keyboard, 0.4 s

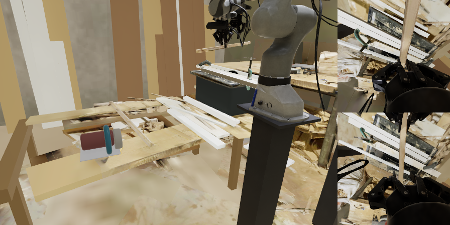R 454 68 1570, 0 100 0, -76 0 65, 50. L 359 115 1460, 22 94 26, -77 0 64, 20. Camera 723, 0 37 93, 100 0 0

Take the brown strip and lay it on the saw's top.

R> a12 f41 s10 x1 L> x20
